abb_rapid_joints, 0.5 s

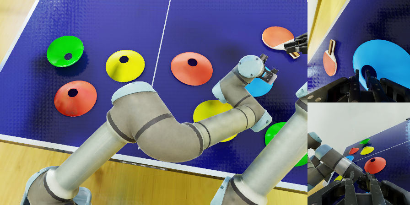R joints 48 -43 46 -31 -48 47, 635 -453 251, -4 94 -33, 89 -12 -44, 31. L joints 32 -33 60 -156 -79 -104, 660 -397 75, 49 -41 -77, -59 49 -64, 17. Camera -3 24 1023, 47 3 -88, 1 -100 -3
T_ROB_R: MoveAbsJ [47.9,-42.5,46.1,-30.7,-47.9,47.3], vmax, fine, tool0;
T_ROB_R: g_MoveTo 30.6;
T_ROB_L: MoveAbsJ [32.0,-32.9,60.1,-156.3,-78.7,-103.6], vmax, fine, tool0;
T_ROB_L: g_MoveTo 17.3;

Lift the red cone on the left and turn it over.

T_ROB_R: MoveAbsJ [47.9,-42.7,44.0,-28.5,-47.9,47.3], vmax, fine, tool0;
T_ROB_R: g_MoveTo 29.9;
T_ROB_L: MoveAbsJ [31.8,-35.6,62.6,-156.1,-78.6,-103.7], vmax, fine, tool0;
T_ROB_L: g_MoveTo 17.7;
